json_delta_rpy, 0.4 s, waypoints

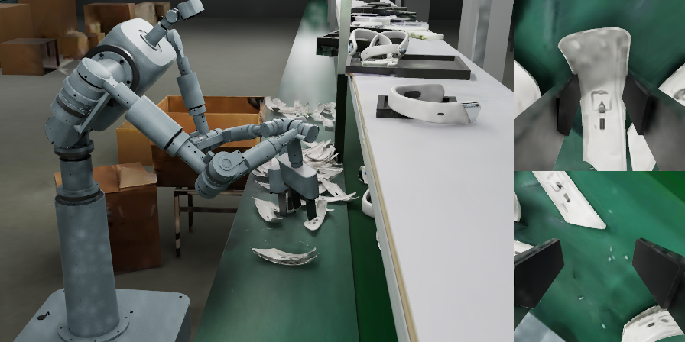R 544 -39 102, 15 26 -95, 61 -78 -12, 72. L 484 152 13, 6 -4 -100, -54 -84 0, 42. Camera 563 -1778 865, -9 93 -34, 100 10 0

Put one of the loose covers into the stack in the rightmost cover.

{"right": {"position": {"x": 2.1, "y": -5.0, "z": -2.4}, "rotation": {"roll": 0.3, "pitch": -0.3, "yaw": 0.0}, "grip": 0.82}, "left": {"position": {"x": -7.7, "y": 4.8, "z": 43.5}, "rotation": {"roll": -0.1, "pitch": 0.2, "yaw": 0.3}, "grip": 0.35}}
